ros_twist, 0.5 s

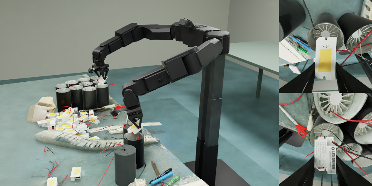R 507 -368 210, -13 -9 -99, 55 -83 1, 39. L 518 399 212, -25 7 -97, -25 -97 0, 41. Camera 965 1698 866, -31 -89 -34, -94 33 0

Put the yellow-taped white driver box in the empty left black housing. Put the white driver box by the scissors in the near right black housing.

right_twist: {linear: {x: 0.000, y: 0.000, z: 0.000}, angular: {x: 0.00, y: 0.00, z: 0.00}}
right_gripper: {position: 0.000}
left_twist: {linear: {x: 0.000, y: 0.001, z: -0.001}, angular: {x: 0.00, y: 0.00, z: -0.01}}
left_gripper: {position: 0.000}
